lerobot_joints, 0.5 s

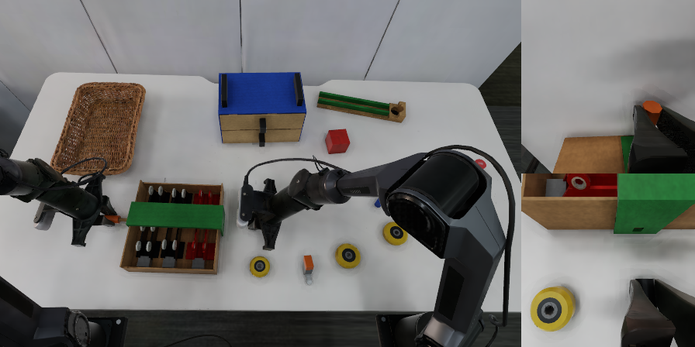R joints 40 119 -54 60 19 -105, 252 -2 17, 2 45 -89, 100 -4 1, 19. L joints 19 111 -43 -25 31 -45, 261 347 21, 2 -21 -98, 100 -6 3, 18. Camera 0 10 733, 47 -4 -88, -2 -100 3
{"right_j1.pos": 39.7, "right_j2.pos": 119.2, "right_j3.pos": -54.2, "right_j4.pos": 60.3, "right_j5.pos": 19.1, "right_j6.pos": -104.9, "right_grip.pos": 20, "left_j1.pos": 18.9, "left_j2.pos": 110.8, "left_j3.pos": -42.9, "left_j4.pos": -25.3, "left_j5.pos": 30.8, "left_j6.pos": -45.2, "left_grip.pos": 18}

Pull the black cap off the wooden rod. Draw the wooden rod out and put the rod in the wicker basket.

{"right_j1.pos": 36.5, "right_j2.pos": 120.2, "right_j3.pos": -56.5, "right_j4.pos": 58.0, "right_j5.pos": 22.3, "right_j6.pos": -105.8, "right_grip.pos": 0, "left_j1.pos": 21.0, "left_j2.pos": 111.6, "left_j3.pos": -44.2, "left_j4.pos": -25.2, "left_j5.pos": 33.4, "left_j6.pos": -45.0, "left_grip.pos": 0}
